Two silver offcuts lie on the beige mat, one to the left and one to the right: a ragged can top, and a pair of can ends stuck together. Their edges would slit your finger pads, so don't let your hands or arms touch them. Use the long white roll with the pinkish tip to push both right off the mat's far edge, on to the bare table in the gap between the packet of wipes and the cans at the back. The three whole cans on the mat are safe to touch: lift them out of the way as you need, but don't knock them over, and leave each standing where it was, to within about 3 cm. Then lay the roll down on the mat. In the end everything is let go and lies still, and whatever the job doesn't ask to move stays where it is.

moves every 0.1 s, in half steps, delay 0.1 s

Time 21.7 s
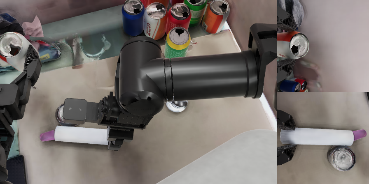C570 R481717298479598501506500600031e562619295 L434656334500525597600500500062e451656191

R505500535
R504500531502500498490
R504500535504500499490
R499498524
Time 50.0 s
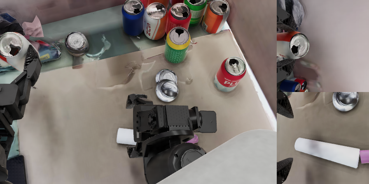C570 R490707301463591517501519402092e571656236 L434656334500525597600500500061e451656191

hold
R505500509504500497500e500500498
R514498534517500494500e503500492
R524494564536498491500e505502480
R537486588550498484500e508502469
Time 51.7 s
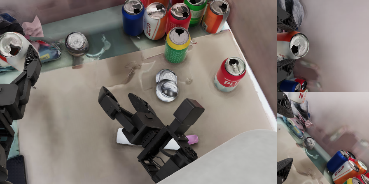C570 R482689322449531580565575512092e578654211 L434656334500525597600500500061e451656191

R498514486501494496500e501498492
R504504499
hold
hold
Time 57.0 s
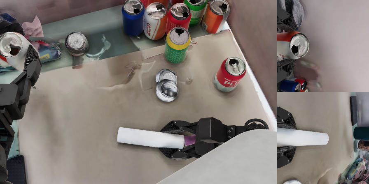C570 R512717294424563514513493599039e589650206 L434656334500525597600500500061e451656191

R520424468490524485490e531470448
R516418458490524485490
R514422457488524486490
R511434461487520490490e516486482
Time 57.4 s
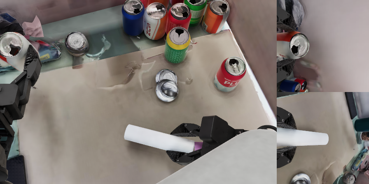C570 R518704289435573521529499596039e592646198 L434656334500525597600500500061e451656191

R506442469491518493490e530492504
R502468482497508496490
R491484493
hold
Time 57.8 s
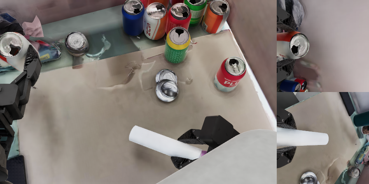C570 R519695284441577523539503592039e594645197 L434656334500525597600500500061e451656191

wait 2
R510504513504500497490e496502501
R542516552512506485490e481508504
R585534590520512472490e465516507
R609540603521512464490e454518512
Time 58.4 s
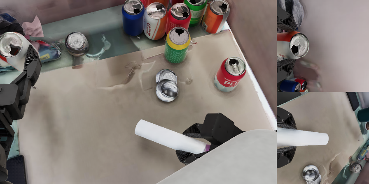C570 R525697291447580529541494591039e591646197 L434656334500525597600500500061e451656191

R619544590515512460490e450518514
R604538566511510465490e456516512
R568526537505506476490e471510508
R531512512499504490490e487504504
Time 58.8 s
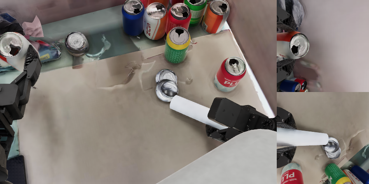C570 R546705307471586541542473587039e583649199 L434656334500525597600500500061e451656191

R506502503
hold
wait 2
R494502511
R487504521500498500490
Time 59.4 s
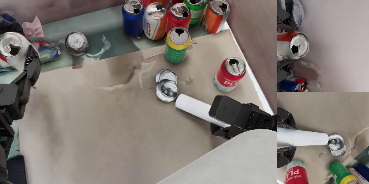C570 R548706308473587541542472587039e583649201 L434656334500525597600500500061e451656191

R480504526e529510540
R483502520e543506540
R483500520502494498490
R481500522
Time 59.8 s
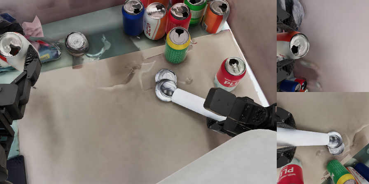C570 R546707312473587540541473587039e586651207 L434656334500525597600500500061e451656191

R480500526
R485498520e533502543
R484498518e542500548
R483496522502494498490
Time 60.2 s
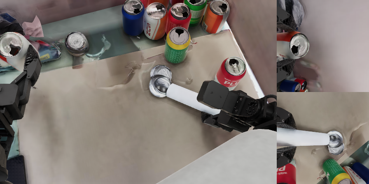C570 R543707316473587540541473587039e588653214 L434656334500525597600500500061e451656191

R479498521
R485500518
R486500516e515500536
R486500516e519498537
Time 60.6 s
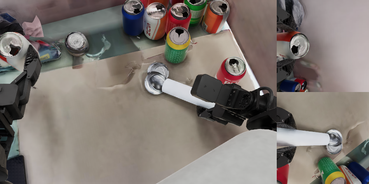C570 R540707320472587540539472588039e590653220 L434656334500525597600500500061e451656191

R488498517
R488498513
R491500511
R491500511e509498523
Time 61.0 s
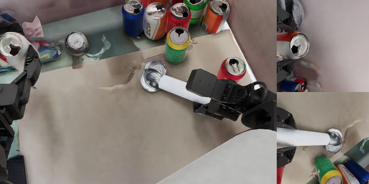C570 R538707323472587540539472588039e592653226 L434656334500525597600500500061e451656191

R491500507e513498524
R495498509
R493500507
R493500507
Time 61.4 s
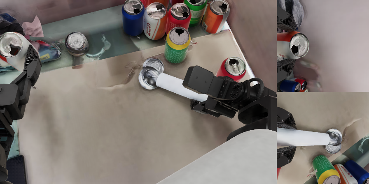C570 R536707324472587540539472588039e592653229 L434656334500525597600500500061e451656191

R491500507
R491500509
R493500507e508498519
R493500507e510496519
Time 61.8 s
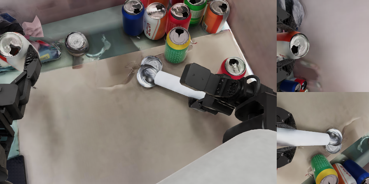C570 R535707326472587540539472588039e592653231 L434656334500525597600500500061e451656191

R493498509
R491498509
R493500507
R495500505
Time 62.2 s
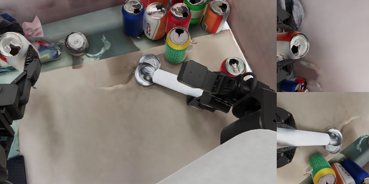C570 R534707327472587540539472588039e592653234 L434656334500525597600500500061e451656191

hold
hold
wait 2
R499504492496506503490
R500510484493514507490
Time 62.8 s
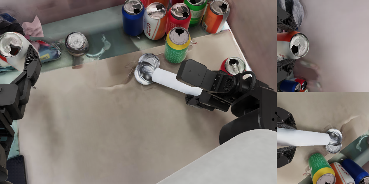C570 R533707328472587540540472588039e591653234 L434656334500525597600500500061e451656191

R500512486491518507490
R499512490491516505490
R492508497494512503490
R485504504496508503490
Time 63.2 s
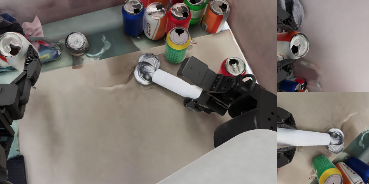C570 R533709326473588538550479584039e587654233 L434656334500525597600500500061e451656191

R478500511e488500527
R478500517e490500531
R477498521
R477498519500502500490
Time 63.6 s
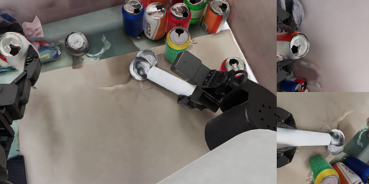C570 R529709328472588538552481583039e584655237 L434656334500525597600500500061e451656191

R477498519
R479500519
R482500516
R484500514
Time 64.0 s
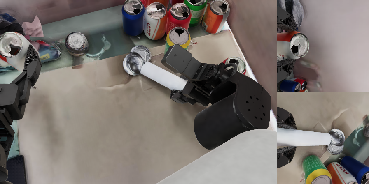C570 R524709331473589538553481583039e580655241 L434656334500525597600500500061e451656191

R486498514
R488498513
R489500511
R493500507
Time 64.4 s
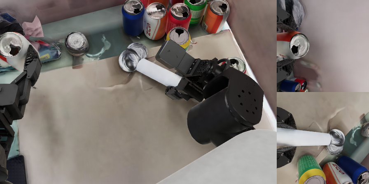C570 R522709334473588538553481583039e577655244 L434656334500525597600500500061e451656191

R493500505e504496515
R491500507e504496517
R493498509
R493500507
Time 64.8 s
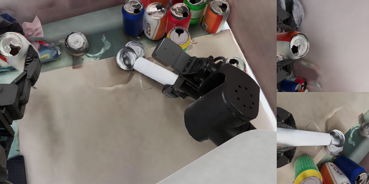C570 R520709335473588538553481583039e577654246 L434656334500525597600500500061e451656191

R493500507
R493500507
R493500507
R493500507
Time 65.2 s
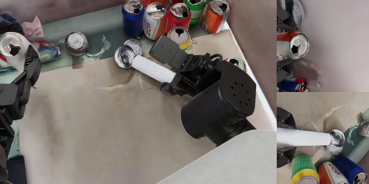C570 R518709336473589538553481583039e576654248 L434656334500525597600500500061e451656191

R491500507
R491498507
R491500507
R493500507
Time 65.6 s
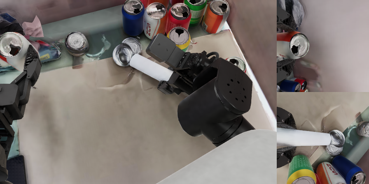C570 R517709338473589538553481583039e574654249 L434656334500525597600500500061e451656191

R493500505e504496513
R496498503e507496511
R502498502
hold
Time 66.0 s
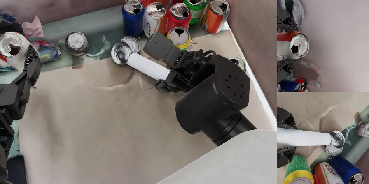C570 R515709338473589538553481583039e574653251 L434656334500525597600500500061e451656191

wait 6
R505500505502506498490
R511500509503514496490
R498500516503506496490
R487500524502494498490
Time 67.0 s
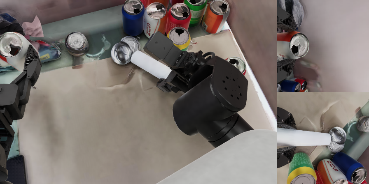C570 R517709340476588540556479580039e573653251 L434656334500525597600500500061e451656191

R487498521502492498490
R486498514
R476500513
R470498516
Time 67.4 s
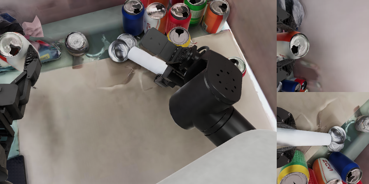C570 R515709343476588541554477581039e571653253 L434656334500525597600500500061e451656191

R472498512500502500490
R476498513
R478500511e489492521
R480498512e493492521
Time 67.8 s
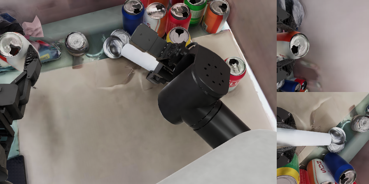C570 R510709346477588541555477581039e566652256 L434656334500525597600500500061e451656191

R484498512
R485498510
R483498508
R487498508
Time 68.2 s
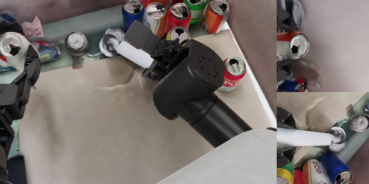C570 R507709347477588541555477581039e565650259 L434656334500525597600500500061e451656191

R487498506500502500490
R487498506
R487498506e500492518
R491498507e504492519
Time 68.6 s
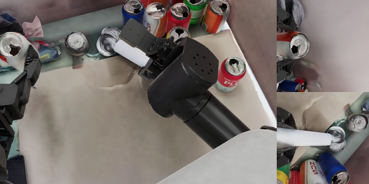C570 R505709348477588541555477580039e562650260 L434656334500525597600500500061e451656191

R492496511
R489498509
R487498504
R489496507
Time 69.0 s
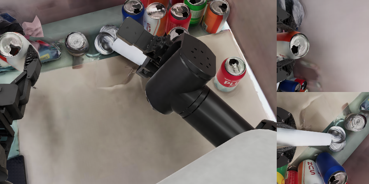C570 R503709350478588541555477580039e562649262 L434656334500525597600500500061e451656191

R489498507500502502490
R487498506
R487498506e498490518
R489496509e501490520
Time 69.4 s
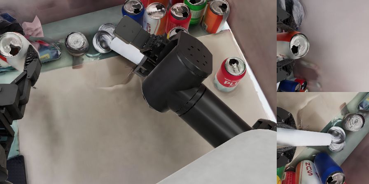C570 R501710350477588541556477580039e560648263 L434656334500525597600500500061e451656191

R497496508
R499498504
hold
hold
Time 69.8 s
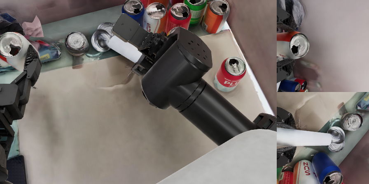C570 R501709351477588541556477580039e561648264 L434656334500525597600500500061e451656191

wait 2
R503488492507506505490
R506476485515512510490
R507476475515514512490
R508476473515514512490
R504486482509508507490
